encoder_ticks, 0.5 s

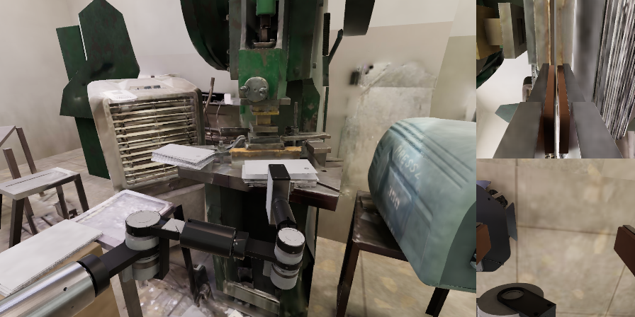R joints 70 40 -25 -100 139 114 51, 296 -498 155, -1 -1 -100, 1 -100 1, 74. L joints 6 99 4 -75 6 104 -4, 768 136 60, 94 33 4, 3 2 -100, 2. Torso joints 301. Base. Head 19 20. Camera 116 14 358, 88 31 -35, 33 -94 0
2849,2508,1766,909,3627,3348,2624,74,2116,3178,2093,1198,2115,3232,2006,2,301,0,0,2048,2268,2277

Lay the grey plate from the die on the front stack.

2849,2508,1766,909,3627,3348,2624,74,2131,3181,2107,1206,2126,3231,1991,0,301,0,0,2048,2268,2277
